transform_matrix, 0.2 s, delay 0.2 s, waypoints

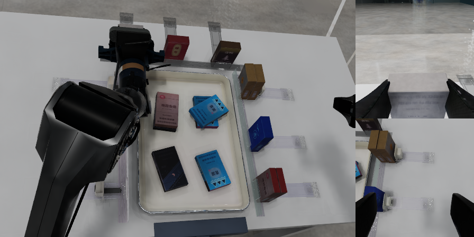R 275 -285 250, 63 5 -77, 6 -100 -2, 72. L 524 135 117, 98 -1 -17, -1 -100 1, 49. Camera -8 199 719, 45 -23 -87, -9 -97 21
right matrix: 0.774 0.056 0.631 0.275 0.030 -0.998 0.052 -0.285 0.633 -0.022 -0.774 0.250; gripper: 0.072
left matrix: 0.174 -0.011 0.985 0.524 0.004 -1.000 -0.012 0.135 0.985 0.006 -0.174 0.117; gripper: 0.049

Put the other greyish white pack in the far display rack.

right matrix: 0.773 0.056 0.631 0.275 0.030 -0.998 0.052 -0.285 0.633 -0.022 -0.774 0.250; gripper: 0.071
left matrix: 0.179 -0.015 0.984 0.531 -0.011 -1.000 -0.013 0.136 0.984 -0.009 -0.180 0.105; gripper: 0.045
